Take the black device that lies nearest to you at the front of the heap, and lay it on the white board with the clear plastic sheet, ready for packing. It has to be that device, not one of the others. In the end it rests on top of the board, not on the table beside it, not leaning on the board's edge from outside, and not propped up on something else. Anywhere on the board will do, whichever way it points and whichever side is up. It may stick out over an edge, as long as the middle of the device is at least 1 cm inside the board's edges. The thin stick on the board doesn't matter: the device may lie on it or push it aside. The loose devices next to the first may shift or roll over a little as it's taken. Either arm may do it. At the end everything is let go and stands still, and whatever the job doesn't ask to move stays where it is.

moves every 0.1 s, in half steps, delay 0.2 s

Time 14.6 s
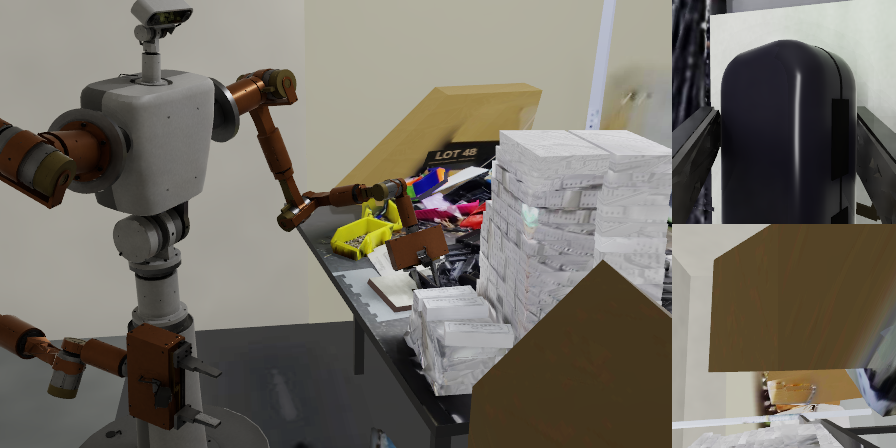C520 R453665490589508456492600503084e317667567 L565714697529590468407518468043e479676765 E500539

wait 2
L498496501499500503540
L498490501497500508540
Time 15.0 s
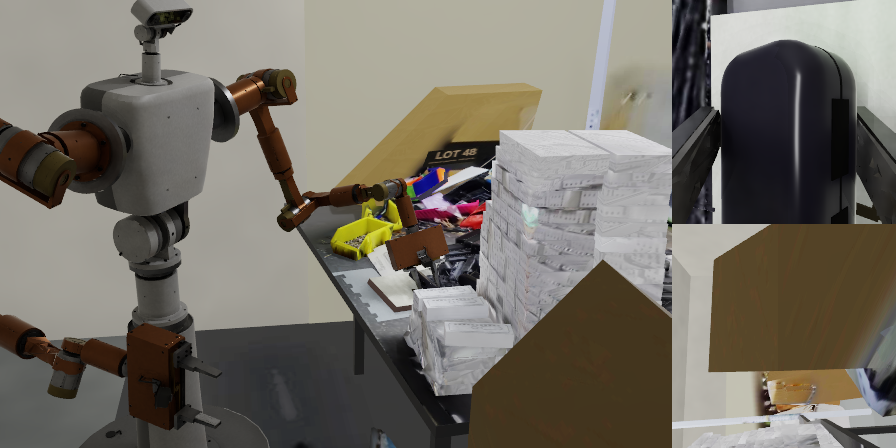C520 R453665490589508456492600503084e317667567 L565714697529590469407518468043e479676765 E500539

L499482503495500513532
L500476504495500513507
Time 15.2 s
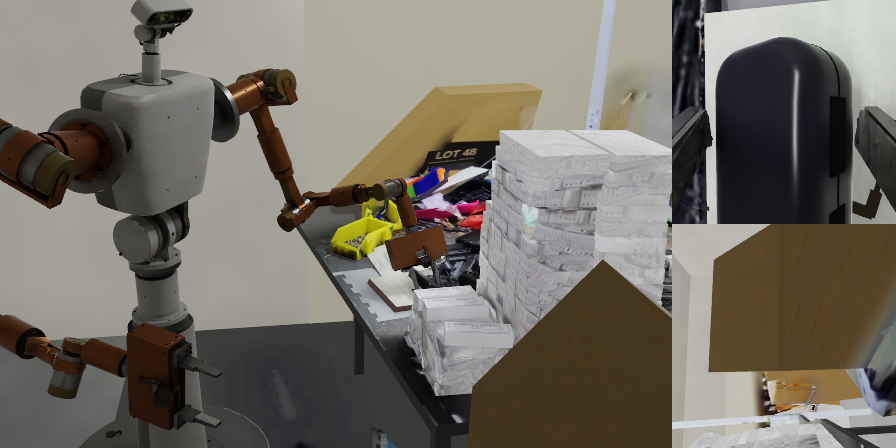C520 R453665490590508456492600503084e317667567 L563714696525591468406515468077e480676765 E500539

L498458510495500513500
L495440513495500513500
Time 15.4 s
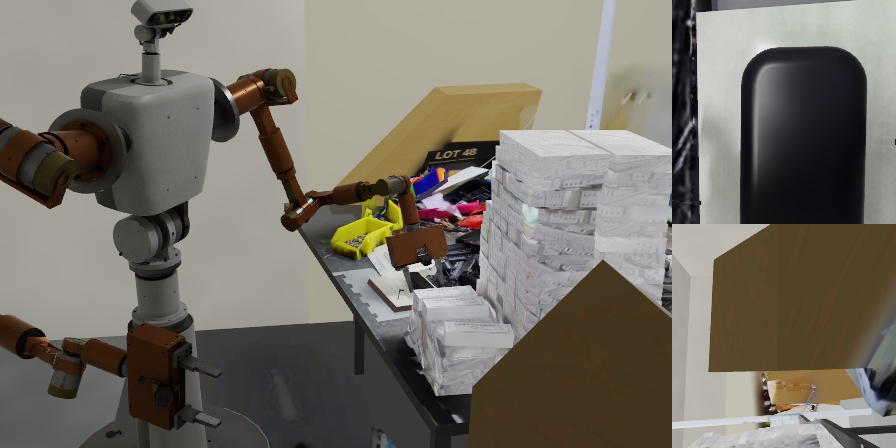C520 R453665490590508456492600503084e317667567 L563712697520592466406509468083e483675765 E500539

L499430516496498511500
L499428516499500507500
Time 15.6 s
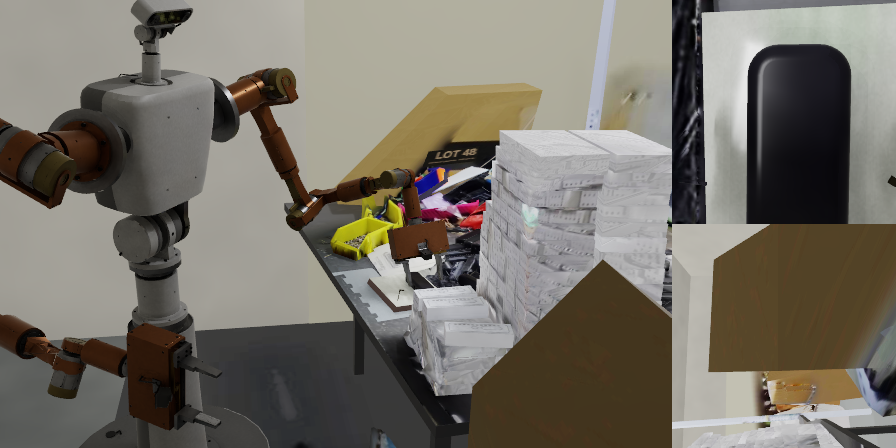C520 R453665490590508456492600503084e317667567 L562706698515592465405503468083e486674765 E500539

L500436513
L499446512
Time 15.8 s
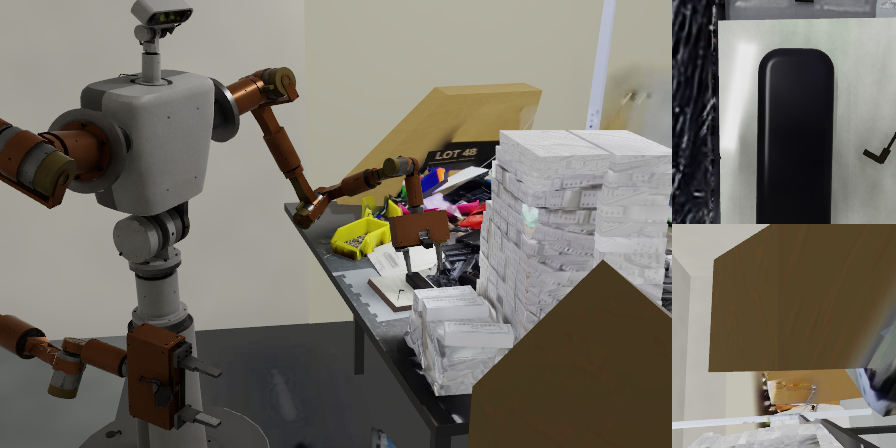C520 R453665490590508456492600503084e317667567 L562699700512593464405500468083e490673766 E500539

L499466507
L499480503
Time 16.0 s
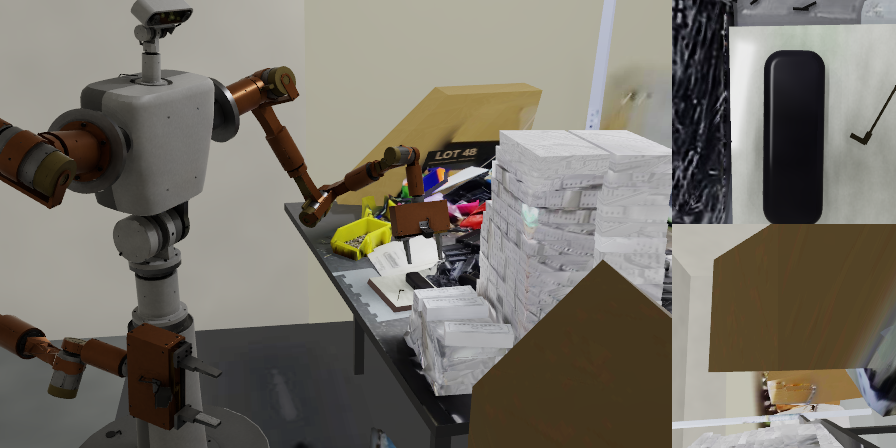C520 R453665490590508456492600503084e317667567 L561693701512593464405500468083e493671766 E500539

L498492501
hold
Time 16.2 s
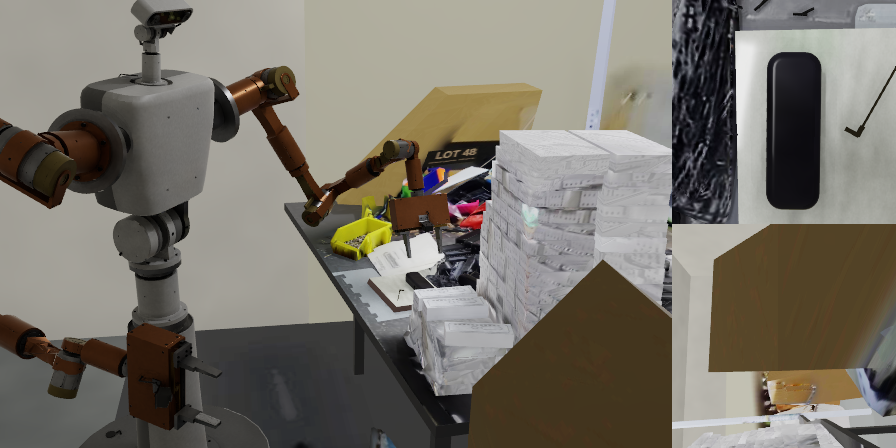C520 R453665490590508456492600503084e317667567 L561691702512593464405500468083e494671767 E500539

hold
hold
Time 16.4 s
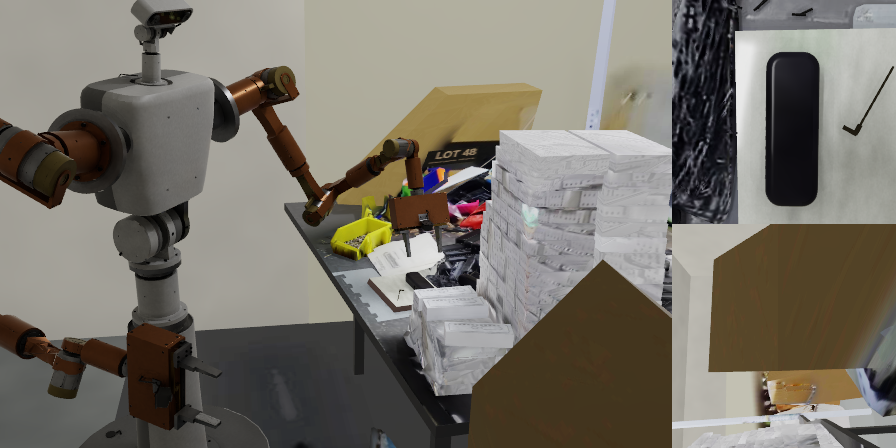C520 R453665490590508456492600503084e317667567 L561691702512592464405500468083e494671766 E500539

hold
hold
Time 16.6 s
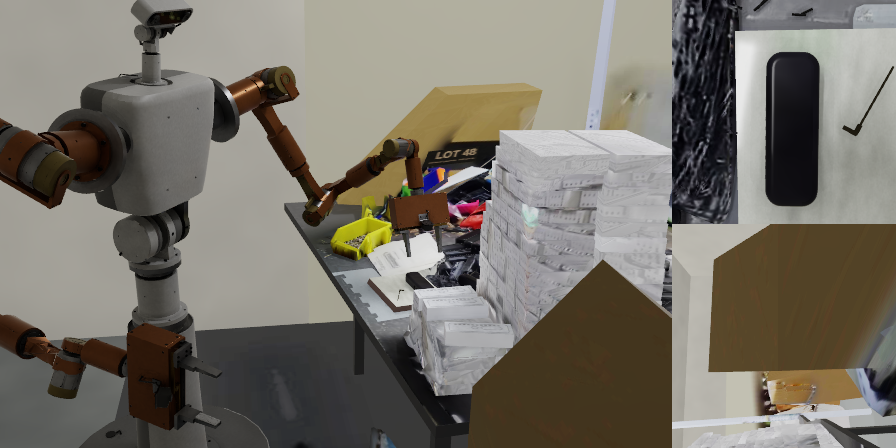C520 R453665490590508456492600503084e317667567 L561691702512592464405500468083e494671766 E500539

hold
hold
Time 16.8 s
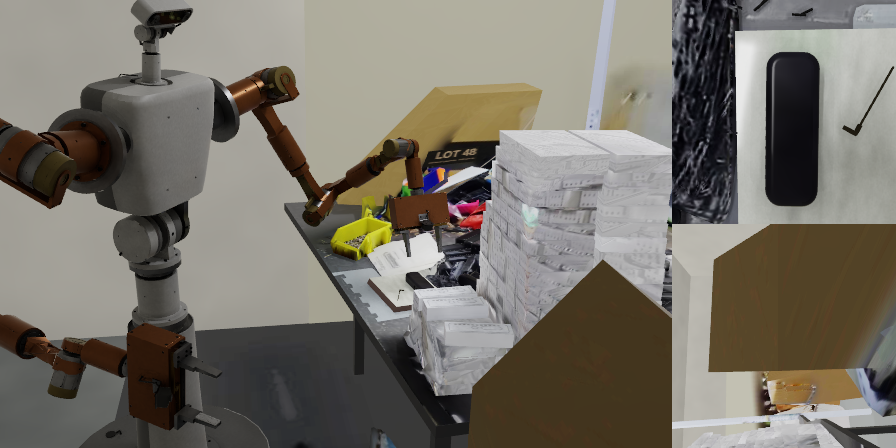C520 R453665490590508456492600503084e317667567 L561691702512592464405500468083e494671766 E500539

hold
hold
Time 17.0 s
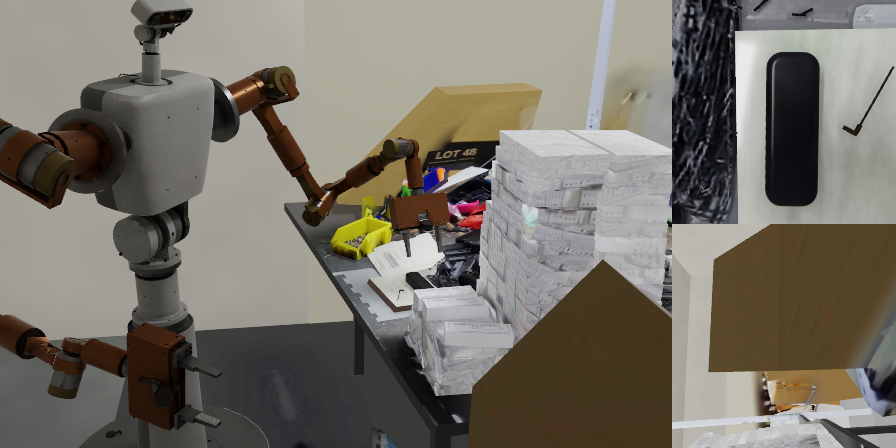C520 R453665490590508456492600503084e317667567 L561691702512592464405500468083e494671766 E500539

hold
hold
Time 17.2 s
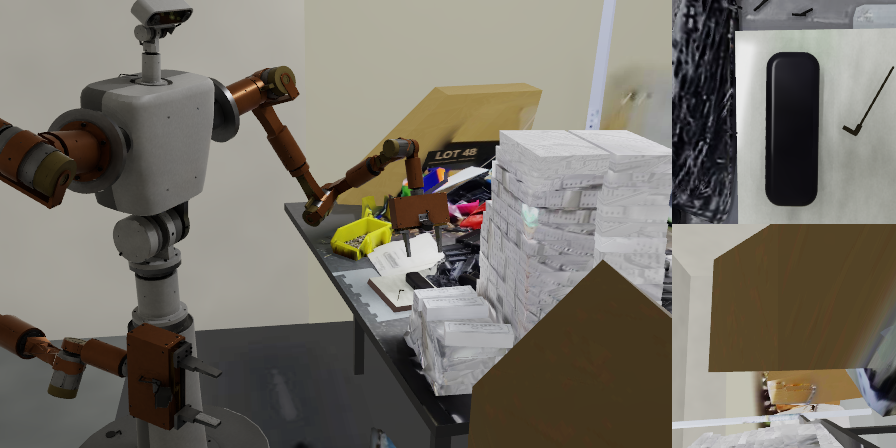C520 R453665490590508456492600503084e317667567 L561691702512592464405500468083e494671766 E500539

hold
hold
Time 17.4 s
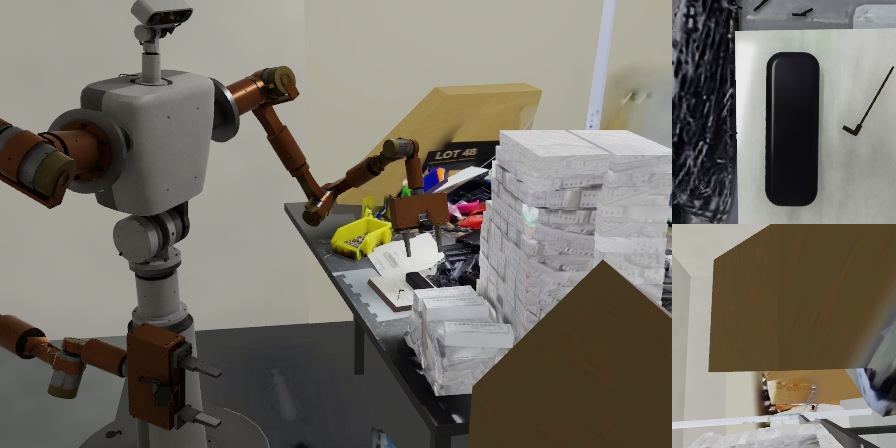C520 R453665490590508456492600503084e317667567 L561691702512592464405500468083e494671766 E500539

done
